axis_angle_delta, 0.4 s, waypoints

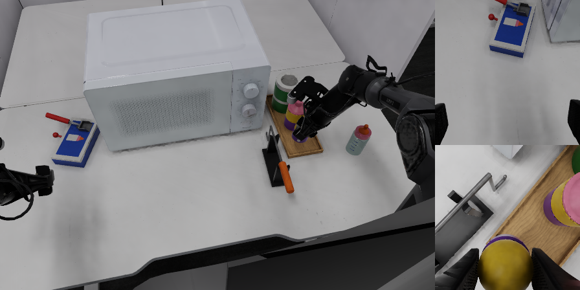R 364 -291 115, 29 23 -93, 63 -78 0, 42. L 270 351 219, 66 -3 -75, -5 -100 -1, 99. Camera -142 37 796, 58 -12 -80, -19 -98 0

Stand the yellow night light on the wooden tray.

right position: 2.0 -2.7 -3.8; rotation: 0.38 -0.85 -0.36 1.3; gripper: 3.7
left position: -0.1 -0.1 0.1; rotation: -0.80 -0.28 -0.53 0.3; gripper: 10.0
